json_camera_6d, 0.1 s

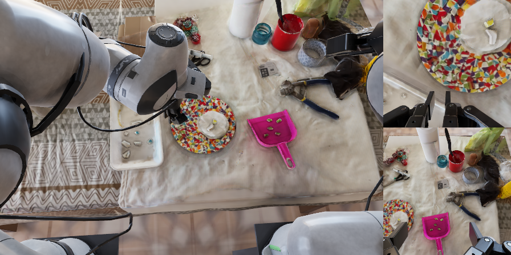R 309 -149 581, -7 -8 99, 100 -5 6, 88. L -64 -31 878, -4 42 91, 61 73 -31, 20. Camera 863, 2 -41 -91
{"right": {"position": [0.309, -0.149, 0.581], "rotation": [-0.042, -0.995, -0.086, 0.997, -0.047, 0.061], "gripper": 0.088}, "left": {"position": [-0.064, -0.031, 0.878], "rotation": [0.795, -0.536, 0.284, 0.605, 0.735, -0.307], "gripper": 0.020}}

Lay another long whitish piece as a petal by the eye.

{"right": {"position": [0.309, -0.149, 0.581], "rotation": [-0.042, -0.995, -0.086, 0.997, -0.047, 0.061], "gripper": 0.088}, "left": {"position": [-0.102, -0.035, 0.872], "rotation": [0.864, -0.447, 0.233, 0.503, 0.790, -0.350], "gripper": 0.020}}
